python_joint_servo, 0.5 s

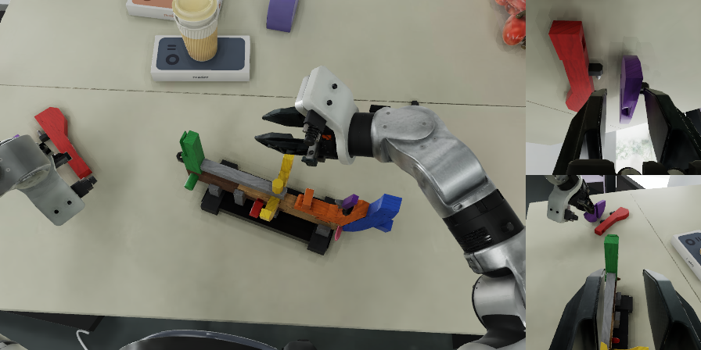R joints -72 -51 48 8 62 28 45, 334 16 216, 13 93 -33, 99 -14 0, 24. L joints -48 82 -52 17 42 -27 -54, 300 364 55, 30 35 -89, -76 65 0, 25. Camera 62 -18 683, 41 6 -91, 14 -99 0
right.servo_j([-1.249, -0.896, 0.830, 0.148, 1.090, 0.485, 0.782])
right.gripper.move(0.024)
left.servo_j([-0.832, 1.426, -0.900, 0.299, 0.728, -0.463, -0.949])
left.gripper.move(0.025)

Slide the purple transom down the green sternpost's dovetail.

left.servo_j([-0.833, 1.428, -0.906, 0.312, 0.749, -0.464, -0.934])
left.gripper.move(0.027)
